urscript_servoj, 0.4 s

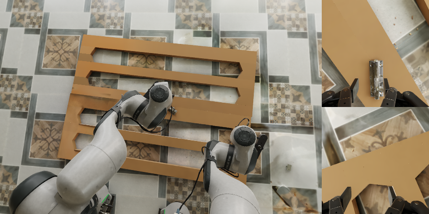R joints 14 21 -34 -133 -17 154 103, 490 -476 95, -3 -34 -94, -96 26 -6, 68. L joints -28 32 3 -105 -4 138 -86, 584 -47 97, 0 -2 -100, 89 -46 1, 48. Camera 477 -104 1003, 11 9 -99, 22 -97 -6
servoj([0.2489, 0.3633, -0.5989, -2.3279, -0.3048, 2.6938, 1.7903]) # right
rq_move(61) # right
servoj([-0.4869, 0.5659, 0.0442, -1.8294, -0.0702, 2.4050, -1.5049]) # left
rq_move(117) # left

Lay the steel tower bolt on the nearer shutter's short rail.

servoj([0.0790, 0.4608, -0.7051, -2.2946, -0.4185, 2.8432, 1.5818]) # right
rq_move(62) # right
servoj([-0.5032, 0.6256, 0.0569, -1.7520, -0.0517, 2.3692, -1.5465]) # left
